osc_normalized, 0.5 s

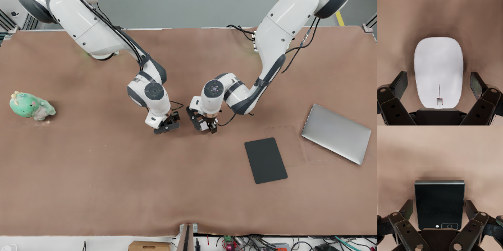R 490 -108 8, 0 0 -100, 30 -95 0, 84. L 484 107 11, 0 0 -100, -90 -43 0, 85. Camera 826 27 938, -33 -2 -94, 0 100 -2

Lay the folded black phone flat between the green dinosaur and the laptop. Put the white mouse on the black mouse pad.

[-0.002, 0.001, 0.006, 0.001, -0.003, 0.000, 0.24, -0.006, 0.006, 0.011, 0.000, 0.012, 0.000, 0.34]
